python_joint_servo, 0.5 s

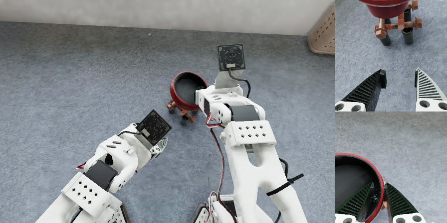R joints -7 -25 33 39 -87, 246 -99 107, 67 6 -74, 10 -99 2, 3. L joints 28 -61 72 33 -102, 157 14 71, 61 -36 -70, -65 -74 -18, 29. Camera 42 -2 451, 41 -1 -91, 3 -100 2
right.servo_j([-0.118, -0.429, 0.575, 0.683, -1.512])
right.gripper.move(0.003)
left.servo_j([0.487, -1.060, 1.257, 0.584, -1.785])
left.gripper.move(0.029)

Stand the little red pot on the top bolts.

right.servo_j([-0.121, -0.411, 0.709, 0.458, -1.426])
right.gripper.move(0.000)
left.gripper.move(0.030)
